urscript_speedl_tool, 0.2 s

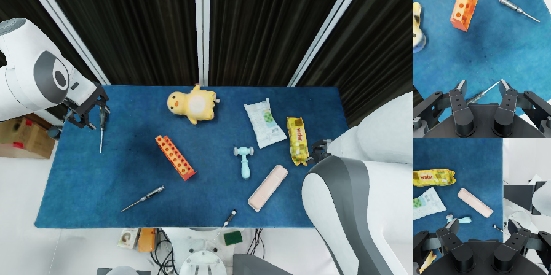R 266 532 112, 0 100 -2, -7 -2 -100, 85. L -338 635 333, 11 99 -7, -51 -1 -86, 58. Camera 833, 1 92 39, 100 -2 0

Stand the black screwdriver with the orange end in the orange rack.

speedl(in_tool([0.000, 0.000, 0.000, 0.00, 0.00, 0.00]), a=5) # right
rq_move(0) # right
speedl(in_tool([-0.223, -0.109, 0.089, -0.16, 0.30, 0.95]), a=5) # left
rq_move(81) # left
